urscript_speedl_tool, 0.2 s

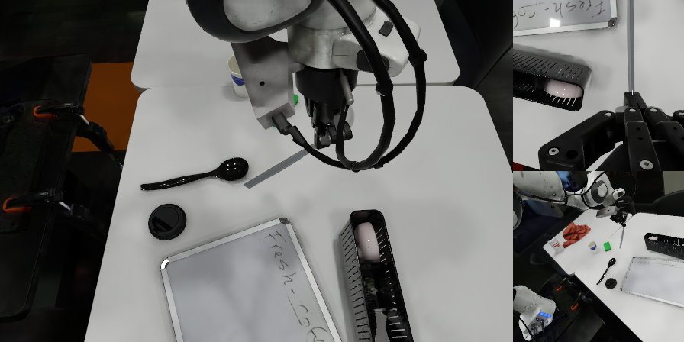R 95 426 272, 12 99 -11, -24 13 96, 3. Camera 682, -1 89 46, 100 1 0

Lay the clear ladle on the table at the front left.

speedl(in_tool([0.148, 0.216, 0.104, -0.10, 0.35, -0.07]), a=5)
rq_move(255)
